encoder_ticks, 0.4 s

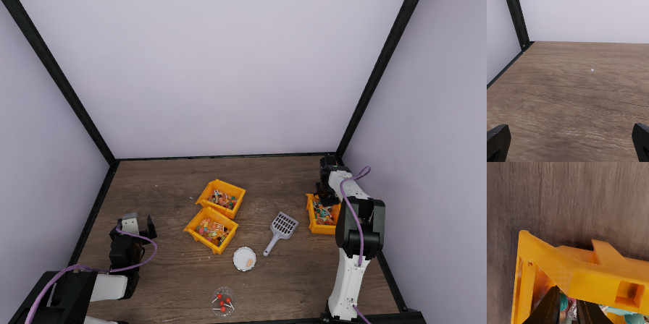R joints -10 124 98 -52 13 77, 445 -419 41, 14 -25 -96, -99 -5 -13, 11. L joints -4 89 13 62 -16 -2, 361 331 97, 95 21 -23, 20 -98 -5, 87. Camera -55 -30 873, 66 -5 -75, -5 -100 1
1934,3463,3158,1455,2193,2920,11,2001,3058,2192,2756,1871,2027,87

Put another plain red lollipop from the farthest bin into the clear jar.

1930,3463,3144,1464,2193,2899,12,2001,3058,2192,2756,1871,2027,88
